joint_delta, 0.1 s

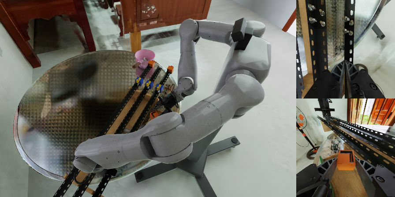R joints -9 -77 -51 -110 85 -25 -44, 312 132 102, 50 70 -51, 82 -58 0, 40. L joints -11 -31 61 -55 -32 -18 -55, 389 527 103, -1 -6 -100, -100 -2 1, 2. Camera 120 640 940, 26 -56 -78, -91 -42 0

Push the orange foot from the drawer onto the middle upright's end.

R572525510429551566499460 L493506502489507506507515
